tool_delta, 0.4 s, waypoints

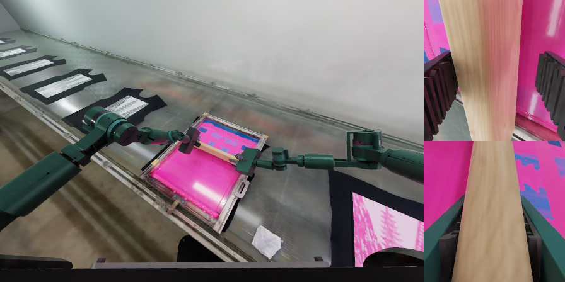R 122 740 506, -65 55 53, 48 -24 84, 23. L -107 722 613, 18 83 53, -44 55 -71, 50. Base. Camera 833, 0 75 66, 100 0 0

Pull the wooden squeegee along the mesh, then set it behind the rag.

R500495499501500500494 L500502504500500500497 B500500500
